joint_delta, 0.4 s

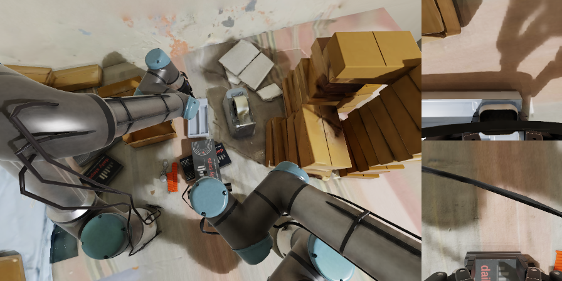R joints 138 -104 139 -132 -95 34, 156 29 93, 15 4 -99, -24 97 0, 56. L joints 67 -65 114 -149 -103 59, 568 144 22, 9 -28 -96, 99 12 6, 50. Camera 81 2 761, 37 5 -93, 7 -100 -3

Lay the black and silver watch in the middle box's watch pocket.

R500500500500500500501 L500499501499500499515
